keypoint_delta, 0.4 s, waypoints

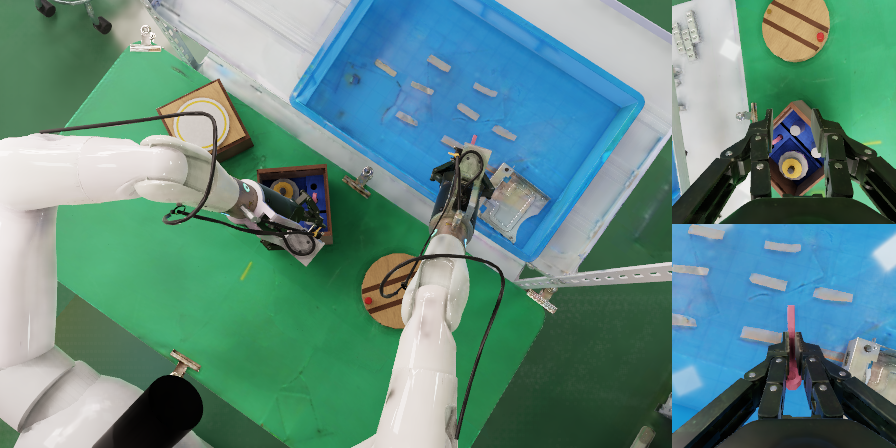R 250 1207 327, 28 66 70, 94 -5 -33, 6. L -43 1208 183, 42 91 -6, -63 24 -74, 36. Camera 1539, 0 99 16, 100 0 0

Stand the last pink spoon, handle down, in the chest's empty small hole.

R497451493501494505490497509 L500500500497501496503499503
